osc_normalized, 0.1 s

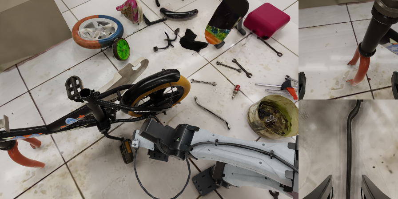R 198 -38 40, 19 28 -94, 81 -58 0, 32. L 276 389 304, 84 0 -54, 0 -100 0, 98. Camera 112 17 702, 37 -19 -91, -45 -89 0

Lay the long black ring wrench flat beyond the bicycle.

[0.002, 0.001, -0.024, 0.000, 0.000, 0.000, 0.34, 0.000, 0.000, 0.000, 0.000, 0.000, 0.000, -1.00]
